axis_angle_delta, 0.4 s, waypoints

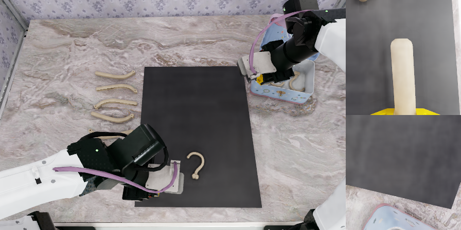R 411 -220 124, 21 32 -92, 91 29 31, 20. L 128 55 65, -1 -39 -92, -100 9 -2, 11. Camera 1 -1 704, 44 2 -90, 0 -100 -2

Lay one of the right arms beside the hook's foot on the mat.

right position: 4.2 -3.9 -1.1; rotation: -0.53 -0.02 -0.85 10.7; gripper: 2.0
left position: 0.7 -4.3 1.3; rotation: 0.27 0.27 -0.92 2.8; gripper: 0.0
